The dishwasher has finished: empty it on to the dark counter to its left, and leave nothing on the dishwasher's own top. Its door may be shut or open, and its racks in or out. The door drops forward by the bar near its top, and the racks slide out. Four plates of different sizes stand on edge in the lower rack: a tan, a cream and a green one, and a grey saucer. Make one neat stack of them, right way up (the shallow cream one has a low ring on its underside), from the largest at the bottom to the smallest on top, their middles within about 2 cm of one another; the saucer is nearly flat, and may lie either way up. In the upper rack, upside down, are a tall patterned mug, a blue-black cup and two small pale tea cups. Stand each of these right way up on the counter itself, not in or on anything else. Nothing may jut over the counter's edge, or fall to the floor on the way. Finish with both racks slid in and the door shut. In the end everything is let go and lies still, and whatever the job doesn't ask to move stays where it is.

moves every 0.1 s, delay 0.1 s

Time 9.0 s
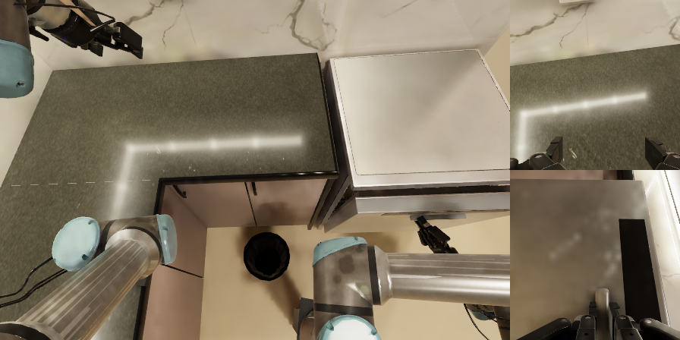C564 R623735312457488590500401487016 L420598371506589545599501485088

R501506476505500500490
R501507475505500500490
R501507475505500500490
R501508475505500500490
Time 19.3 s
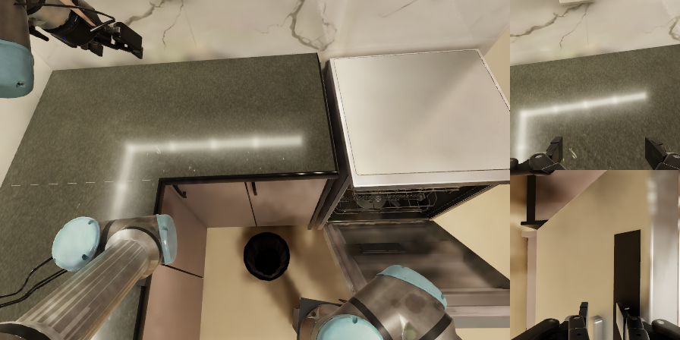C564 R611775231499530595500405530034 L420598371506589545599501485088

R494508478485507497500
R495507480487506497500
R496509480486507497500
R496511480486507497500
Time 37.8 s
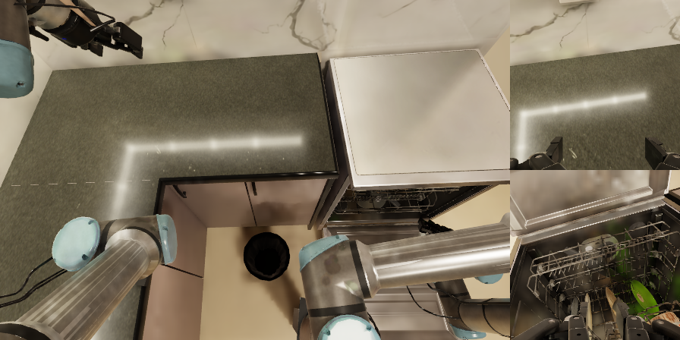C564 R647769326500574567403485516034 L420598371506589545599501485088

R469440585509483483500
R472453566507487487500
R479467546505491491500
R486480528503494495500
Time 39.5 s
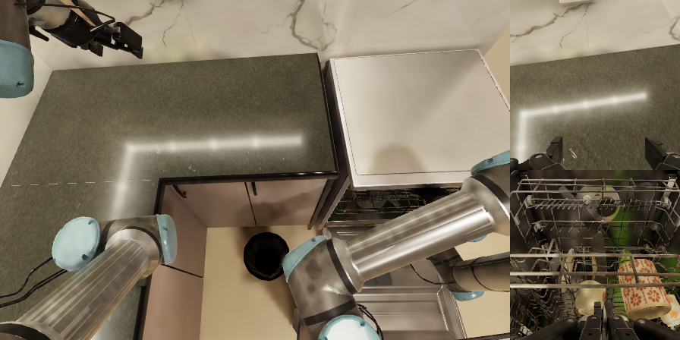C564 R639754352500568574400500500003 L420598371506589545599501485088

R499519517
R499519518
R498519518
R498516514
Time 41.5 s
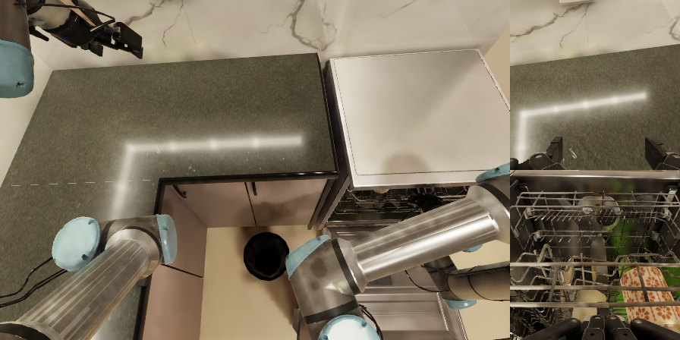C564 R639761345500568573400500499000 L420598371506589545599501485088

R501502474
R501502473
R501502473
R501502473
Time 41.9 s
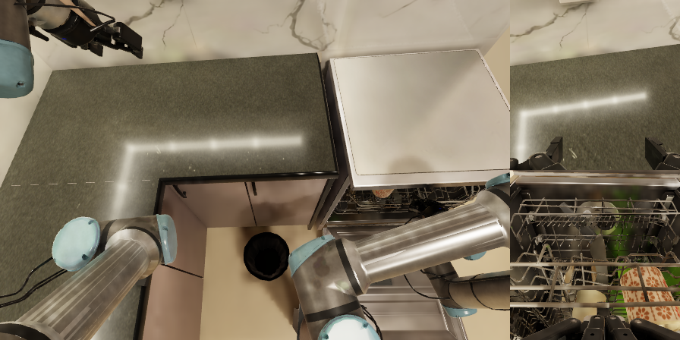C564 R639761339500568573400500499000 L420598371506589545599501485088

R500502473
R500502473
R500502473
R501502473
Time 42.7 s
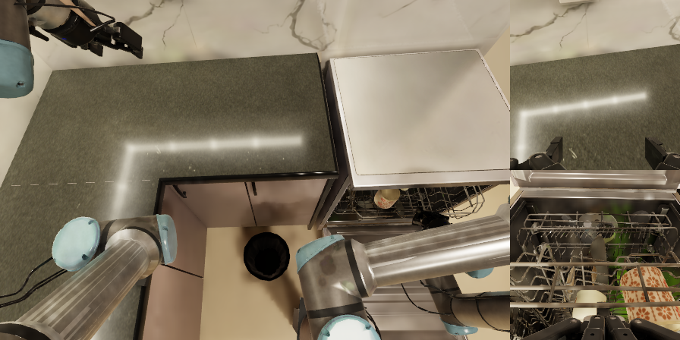C564 R639761327500568573400500499000 L420598371506589545599501485088

R500502473
R500502473
R500502473
R500502473
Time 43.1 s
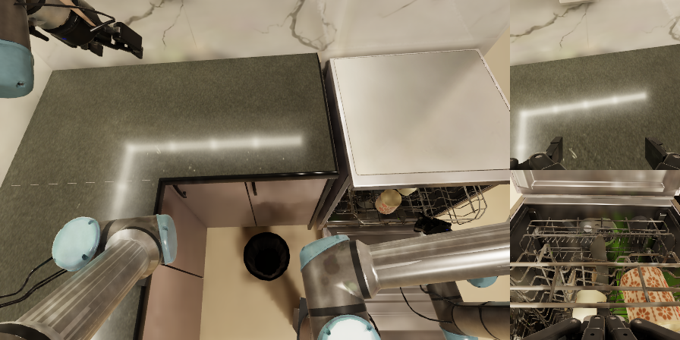C564 R639761322500568573400500500000 L420598371506589545599501485088

R500502474
R500501474
R500501474
R500501474
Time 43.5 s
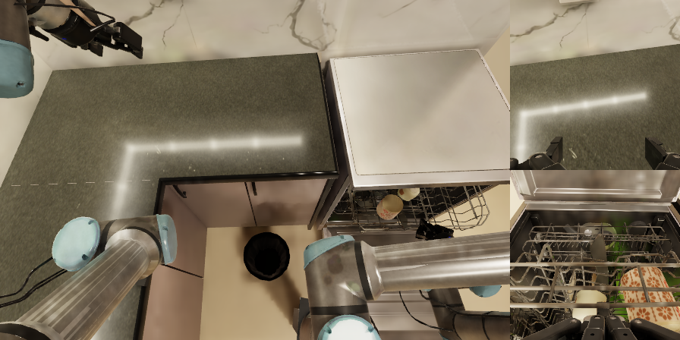C564 R639761316500568573400500500000 L420598371506589545599501485088

R500501474
R501501474
R501501473
R501501473
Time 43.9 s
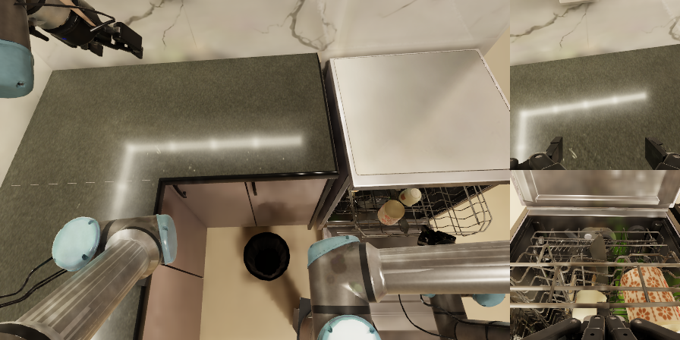C564 R639761310500568573400500500000 L420598371506589545599501485088

R501501473
R501501473
R501501473
R501501474
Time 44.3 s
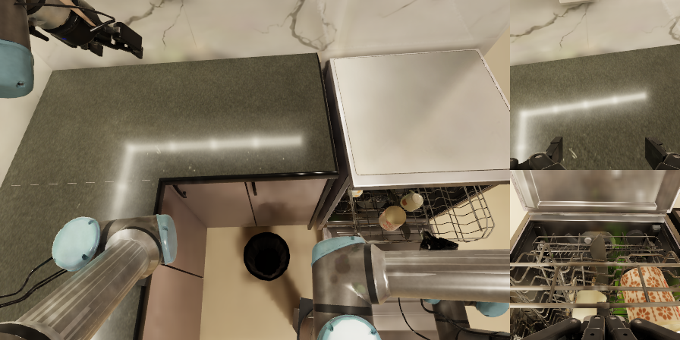C564 R639761304500568573400500500000 L420598371506589545599501485088

R501501473
R500501473
R500501473
R500501473
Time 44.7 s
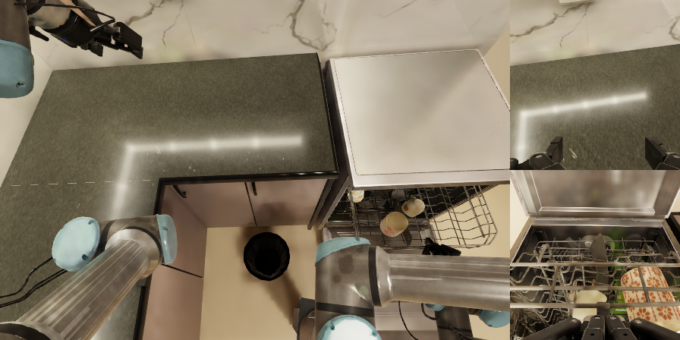C564 R639761298500568573400500500000 L420598371506589545599501485088

R500501473
R500501474
R500501474
R500501474
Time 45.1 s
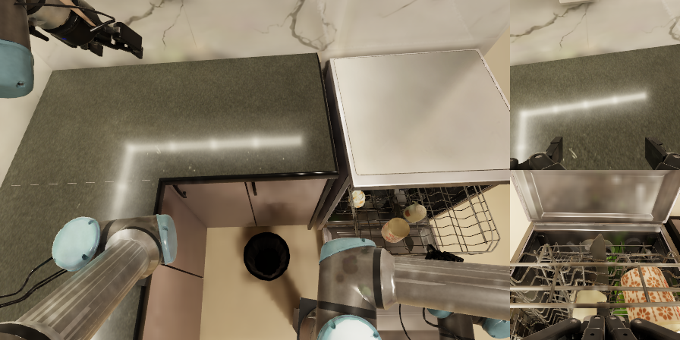C564 R639761292500568573400500500000 L420598371506589545599501485088

R500501474
R500501474
R501501473
R501501473
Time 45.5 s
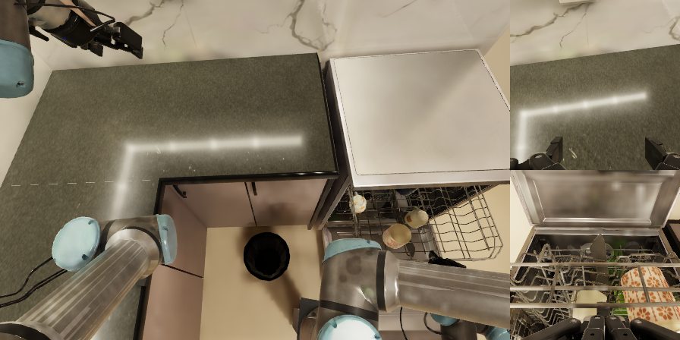C564 R639761286500568573400500500000 L420598371506589545599501485088

R501501473
R500501473
R500501473
R500501474
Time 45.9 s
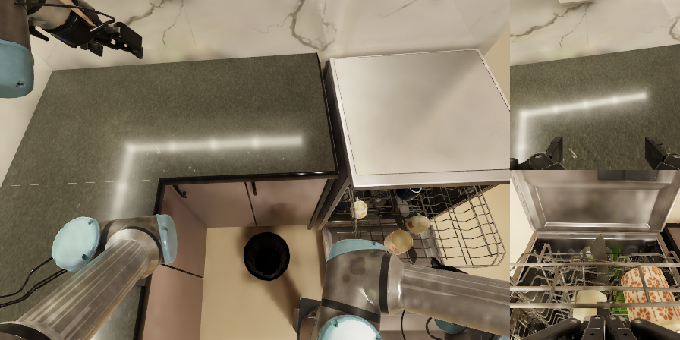C564 R639761279500568573400500500000 L420598371506589545599501485088

R500501474
R500501474
R500501474
R500501473
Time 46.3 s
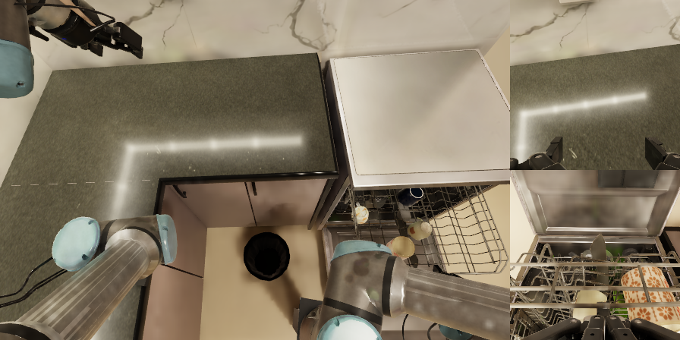C564 R639761274500568573400500500000 L420598371506589545599501485088

R500501473
R500501473
R500501473
R500501474
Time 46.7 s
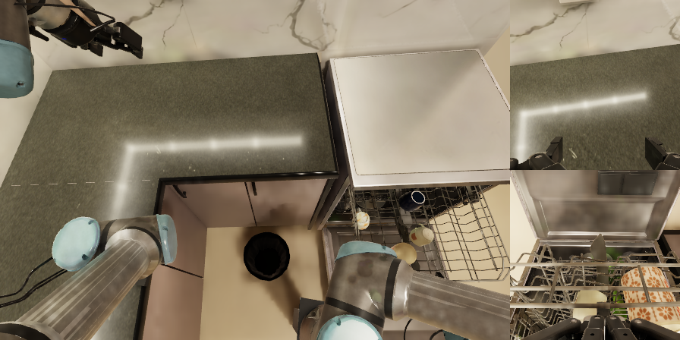C564 R639761268500568573400500500000 L420598371506589545599501485088

R500501474
R500501474
R500501473
R500501473
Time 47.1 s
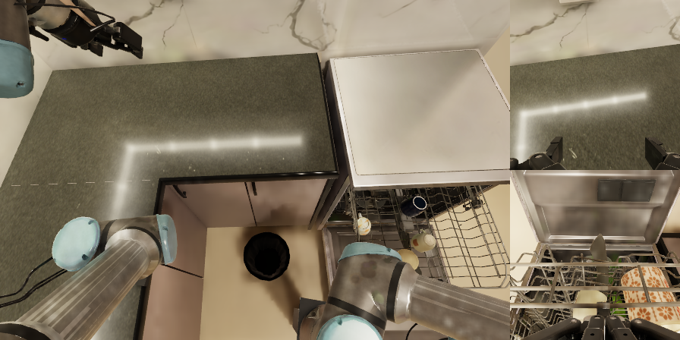C564 R639761262500568573400500500000 L420598371506589545599501485088

R500501473
R500501473
R500501473
R500501474
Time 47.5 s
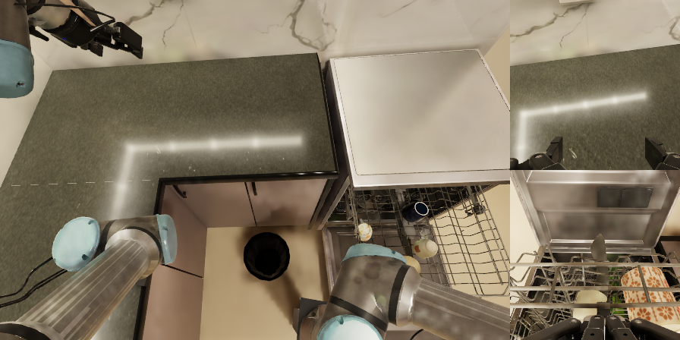C564 R639761256500568573400500500000 L420598371506589545599501485088

R500501474
R500501474
R500501473
R501501473
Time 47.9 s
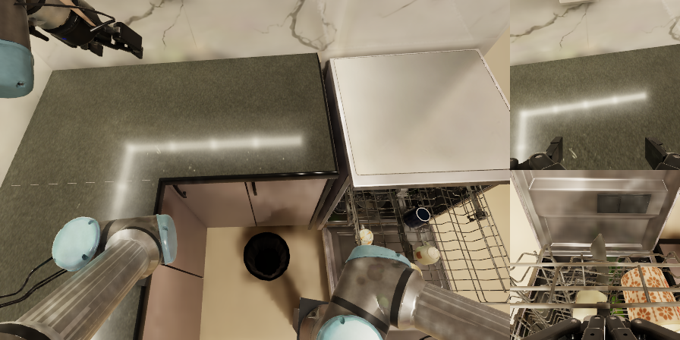C564 R639761251500568573400500500000 L420598371506589545599501485088

R501501473
R501501473
R501501473
R500501473
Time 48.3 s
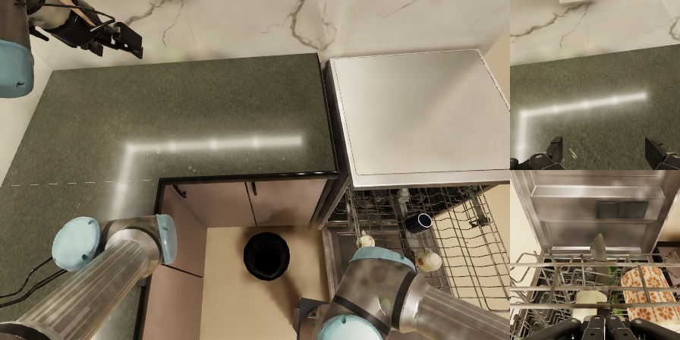C564 R639761244500568573400500500000 L420598371506589545599501485088

R500501479
R500501485
R500501491
R500500498
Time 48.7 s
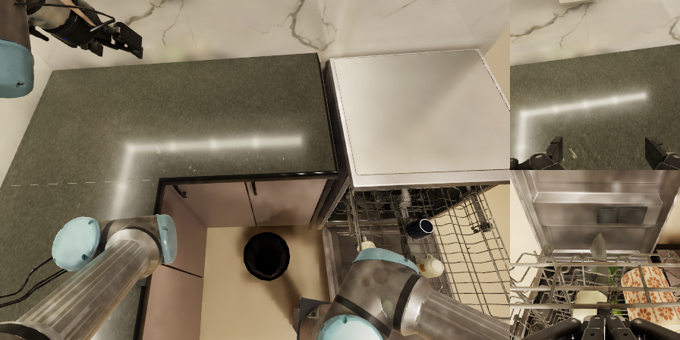C564 R639761240500568573400500500000 L420598371506589545599501485088

R500499504
R500497504
R500494502
R499490498
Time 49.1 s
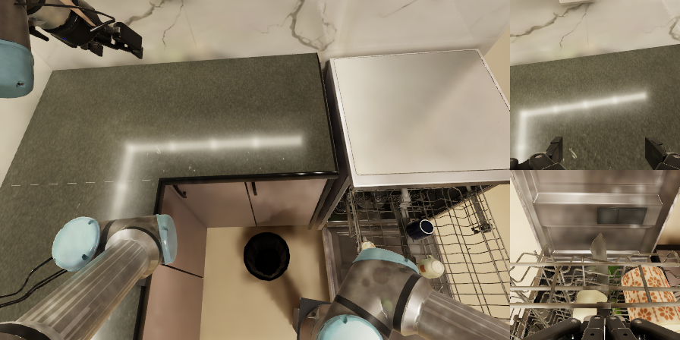C564 R639761240500568573400500500000 L420598371506589545599501485088

R500486493
R499484489
R500482486
R500481485
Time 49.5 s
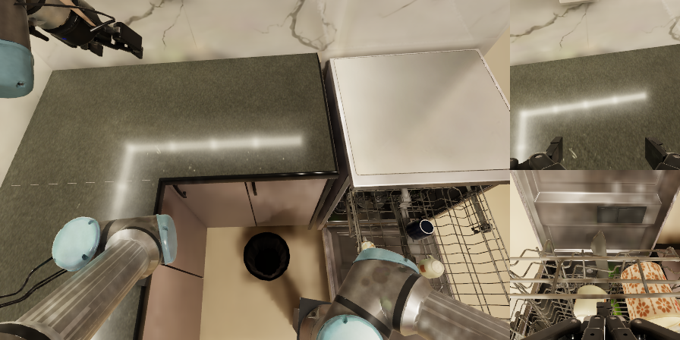C564 R639758239500568573400500500000 L420598371506589545599501485088

R500481485
R499486489
R499491492
R499495495
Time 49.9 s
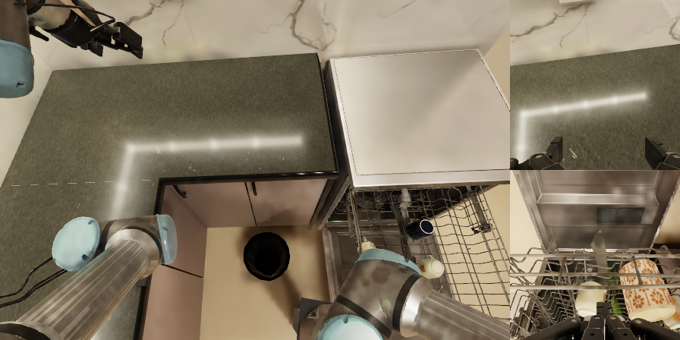C564 R639754235500568573400500500000 L420598371506589545599501485088

R499498497
R499499499
hold
hold
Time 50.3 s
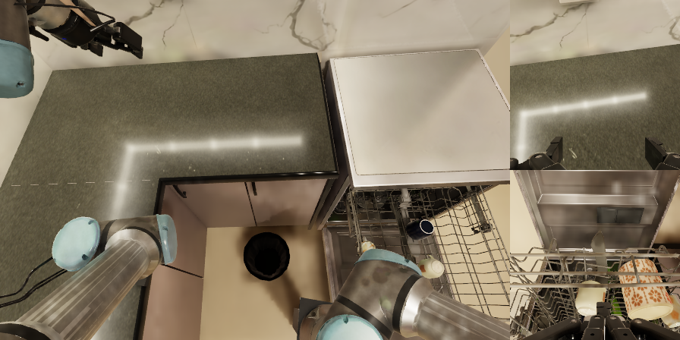C564 R639753235500568573400500500000 L420598371506589545599501485088

hold
R498494501500500500540
R497489502500500500540
R496486503500500500540
R495482504500500500540
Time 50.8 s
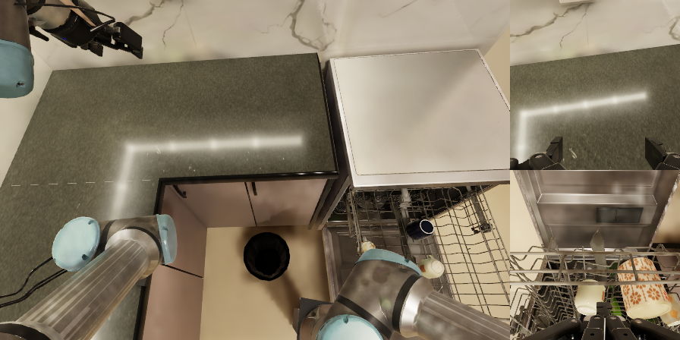C564 R639752235500568573400500500008 L420598371506589545599501485088

R495480504500500500540
R494479505500500500540
R494478505500500500540
R494477505500500500540
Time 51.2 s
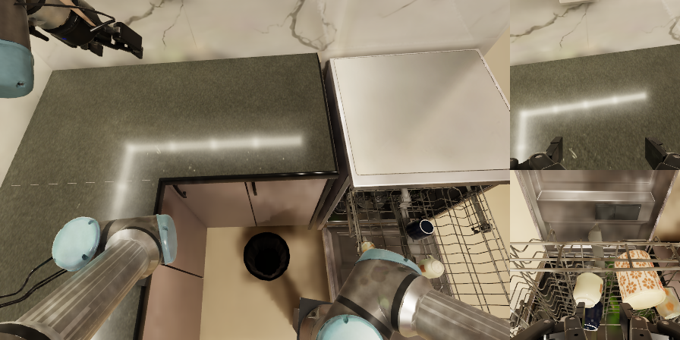C564 R637747236500568573400500500047 L420598371506589545599501485088

R494477506500500500535
R495479505500500500521
R496485504500500500508
R498490503500500500507
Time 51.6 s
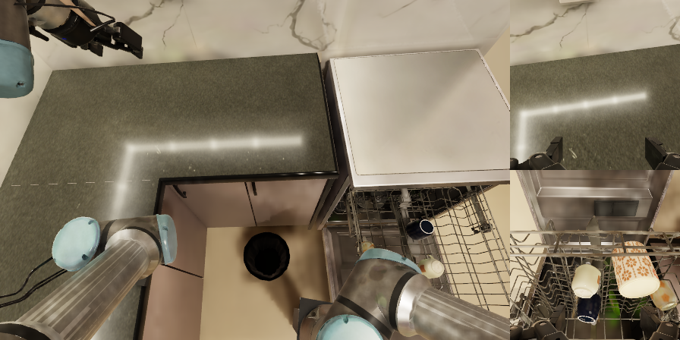C564 R636742237500568573400500500084 L420598371506589545599501485088

R499495502
R499497501
hold
hold
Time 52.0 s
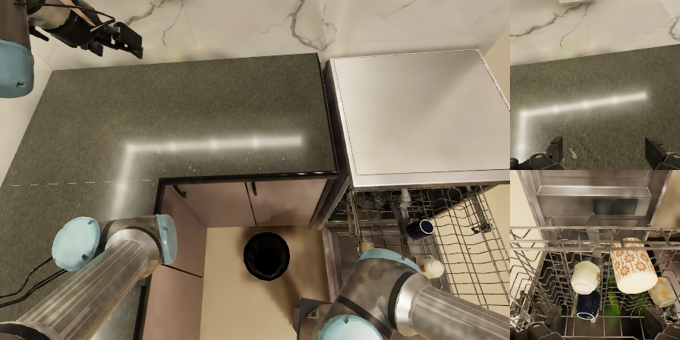C564 R635740238500568573400500500088 L420598371506589545599501485088

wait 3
R499503505500498500500
R494508517497493499500
R485515534493485497500
R474525553489476495500
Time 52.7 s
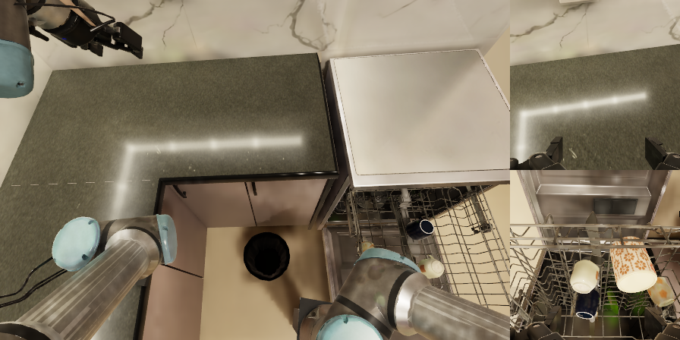C564 R635741240498569572400500497088 L420598371506589545599501485088

R461532570485466492500
R449537582482459489500
R439539588479452487500
R430538589478448484500
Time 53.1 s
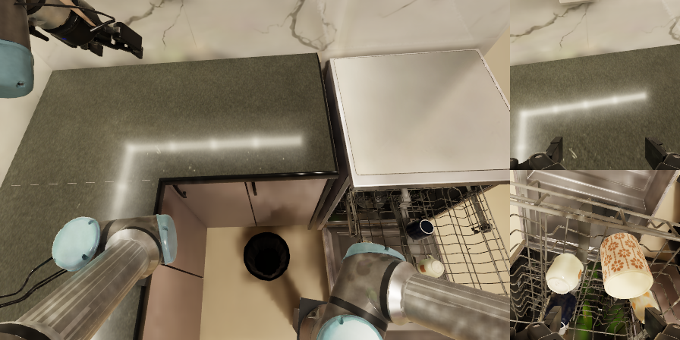C564 R628747255486577562404504473088 L420598371506589545599501485088

R425535585477446481500
R422529577479446479500
R424523567481449478500
R428516557483453479500
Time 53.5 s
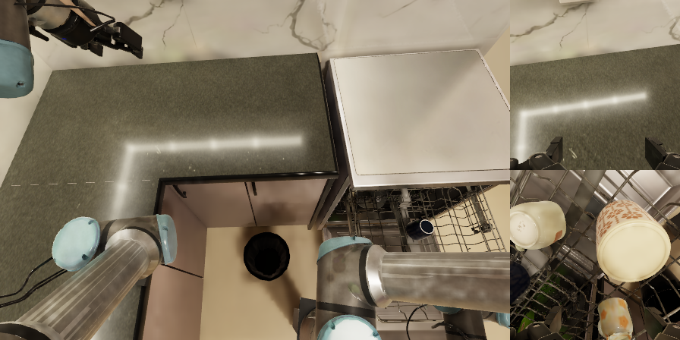C564 R609756278476591533430507429088 L420598371506589545599501485088

R436511546486458480500
R447506535489466483500
R461504525493474487500
R474502515495484492500
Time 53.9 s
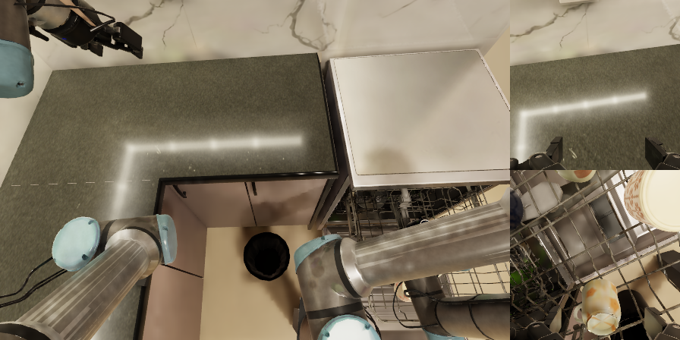C564 R596759289481597517456507411088 L420598371506589545599501485088

R485501508497490495500
R492501504499495498500
R496501501
R498501500
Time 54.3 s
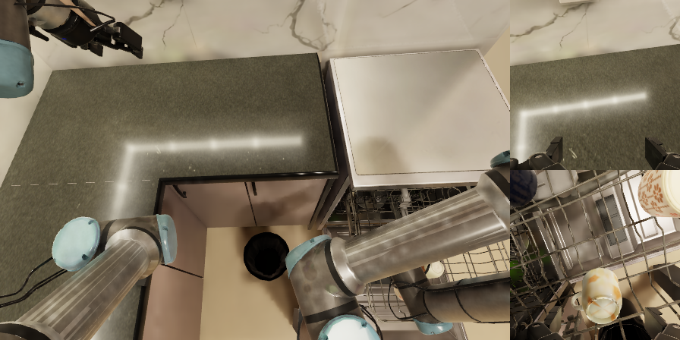C564 R591759292485598512466506406088 L420598371506589545599501485088

R498501500
hold
hold
hold
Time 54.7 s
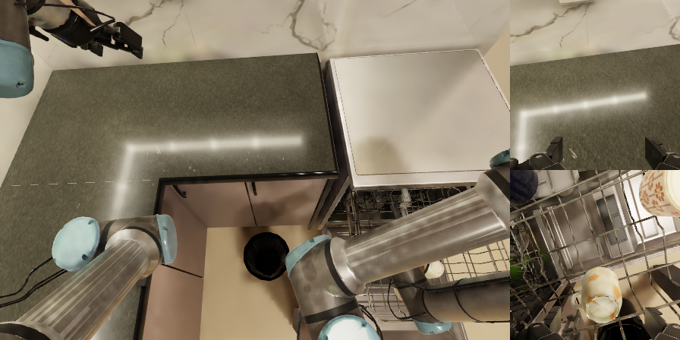C564 R591759292485598512467506406088 L420598371506589545599501485088

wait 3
R500502499 L504504497
R500503499 L507507493
R500505499501500501500 L510511490
R500506499 L513513488
R501506500502500501500 L514514487
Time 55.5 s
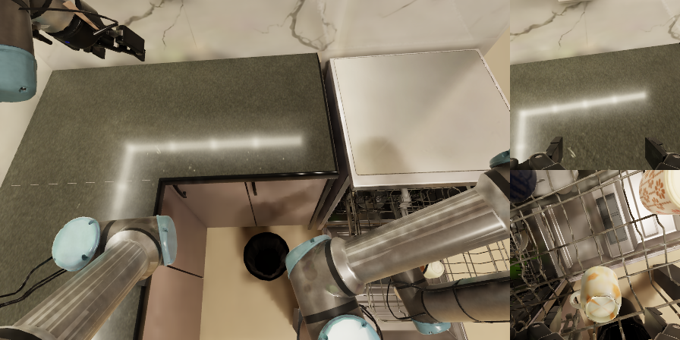C564 R590760292484598512467506406088 L421600370506589545599501485088

R500511500502500502500 L511511490
R499515501503500502500 L507508493
R499518501503500502500 L504505496
R498519501503500502500 L502502498
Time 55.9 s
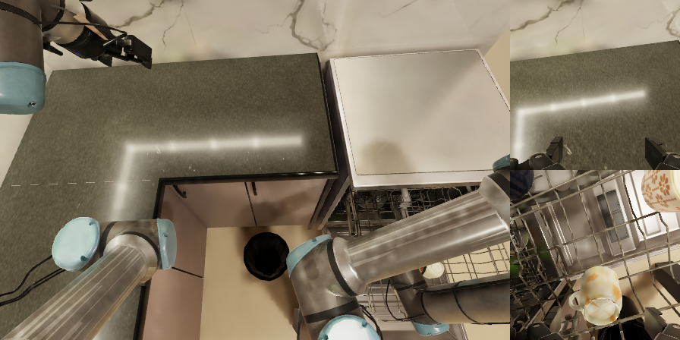C564 R590763292483598514467508406088 L424602368506589545599501485088

R498519501
R499515501
R499514501
R499513501
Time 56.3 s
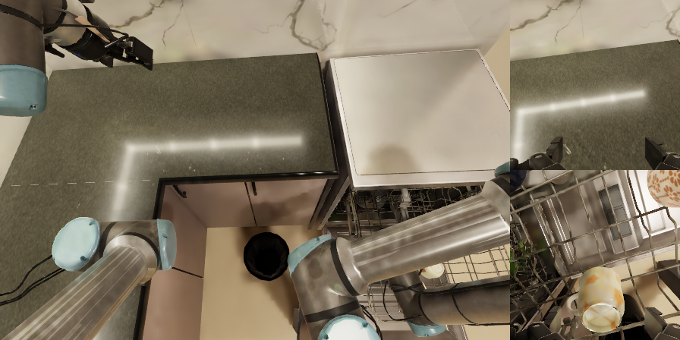C564 R589767292482597516467509406088 L424603367506589545599501485088

R499512501
R499512502
R499511502
R499510502
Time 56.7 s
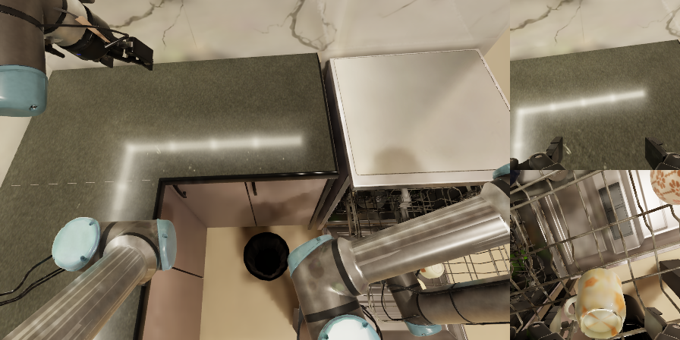C564 R589770292482597516467509406088 L424603367506589545599501485088

R499509502
R499509501
R499508501
R500507501
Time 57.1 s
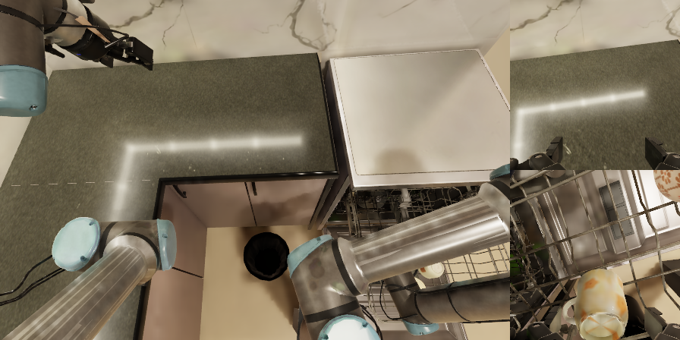C564 R588772293482597516467509406088 L424603367506589545599501485088

R500506501
R500506501
R500505501
R500505501
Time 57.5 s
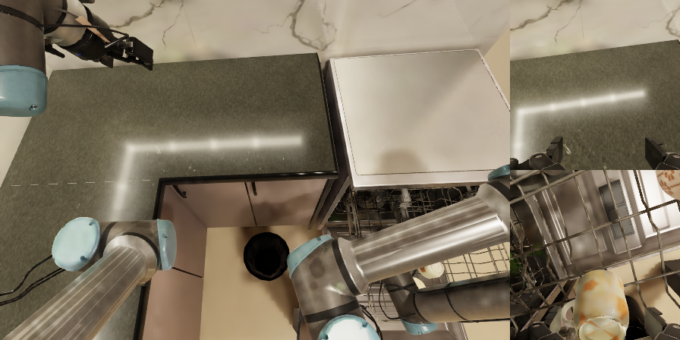C564 R588774293482597516467509406088 L424603367506589545599501485088

R500504501
R500504501
R500504501
R500504501
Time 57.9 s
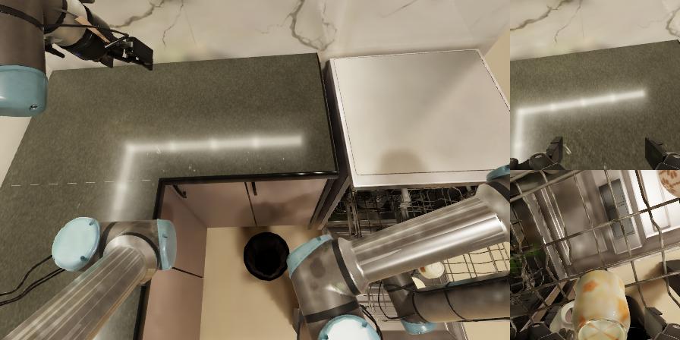C564 R588775293482597516467509406088 L424603367506589545599501485088

R500504501
R500504501
R500504501
R500504501
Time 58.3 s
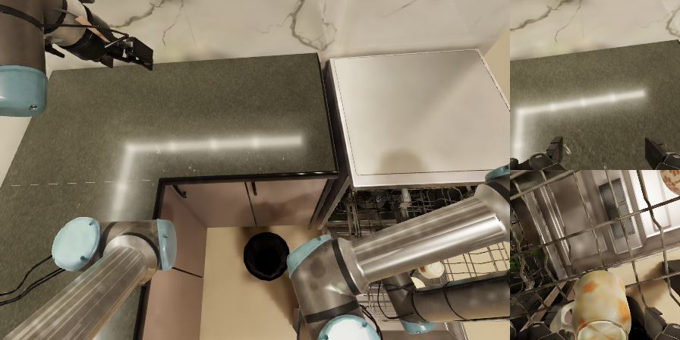C564 R588775293482597516467509406088 L424603367506589545599501485088

R500503501
R500502501
hold
hold
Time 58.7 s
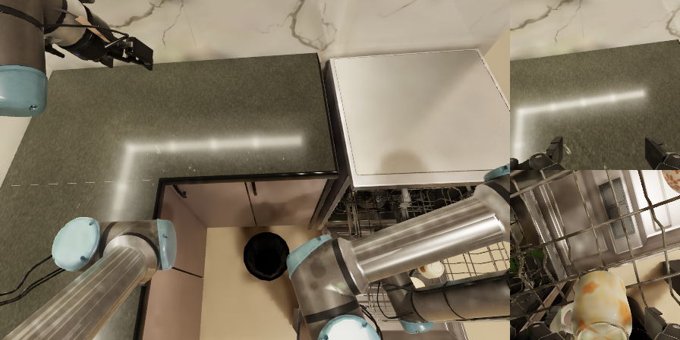C564 R588776293482597516467509406088 L424603367506589545599501485088

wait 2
R501499500500500500460
R501497499500500501460
R501497499500500501460
R501497499
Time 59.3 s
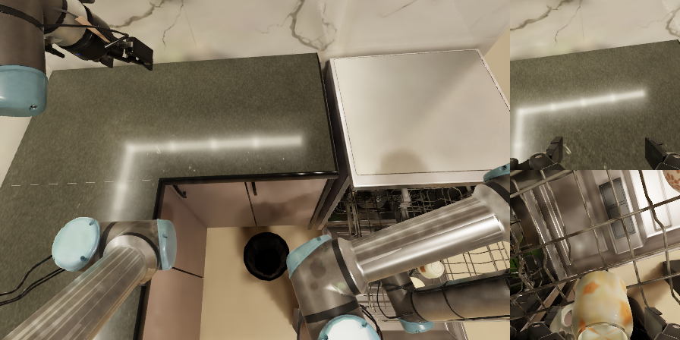C564 R587776293481597516467509406074 L424603367506589545599501485088

R502497500500500500460
R502498500500500500460
R502493500500500500460
R501489499500500500460
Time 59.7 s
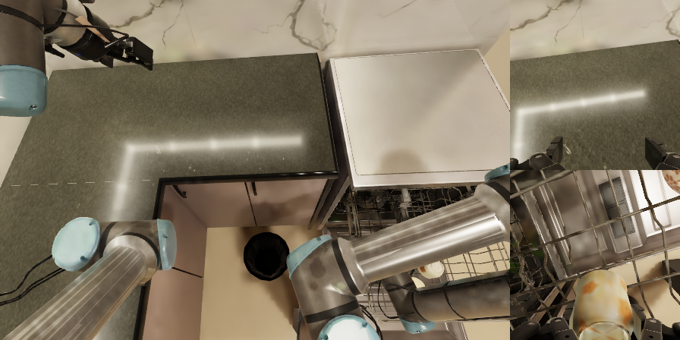C564 R588775293481597516467509406061 L424603367506589545599501485088

R501484499
R501480499
R501478499
R501477499
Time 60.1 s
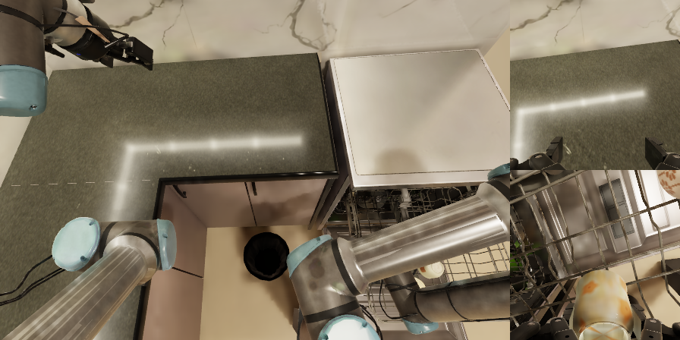C564 R588772293481597516466509406061 L424603367506589545599501485088

R500480499
R500486499
R500491499
R500496499
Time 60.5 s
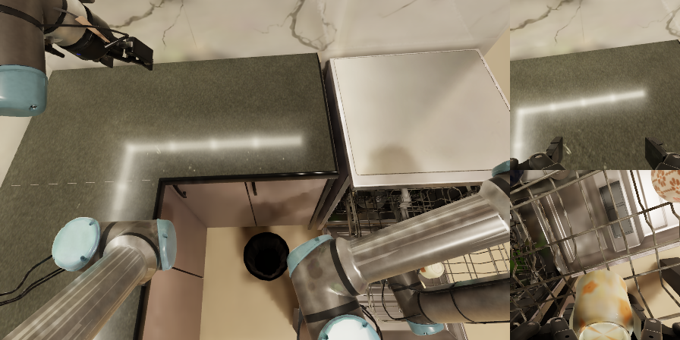C564 R588767293481597516466509406061 L424603367506589545599501485088

R500498499
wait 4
R500499501500501500490
R500496502500505502490
R501490504499512505490
